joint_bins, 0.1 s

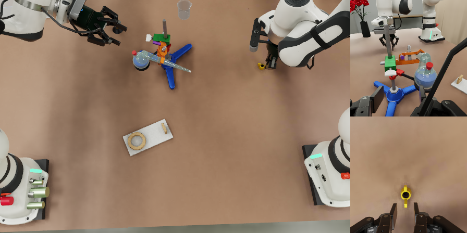R joints -14 15 31 -149 -28 159 -30, 390 -384 40, 0 -3 -100, 96 -28 1, 31. L joints 18 32 -38 -119 -61 117 139, 446 163 190, -34 -87 -37, -93 36 1, 61. Camera -185 -6 1067, 34 0 -94, -5 -100 -2

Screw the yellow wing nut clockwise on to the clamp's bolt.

128 128 128 128 128 128 128 87 128 128 128 128 128 128 128 174
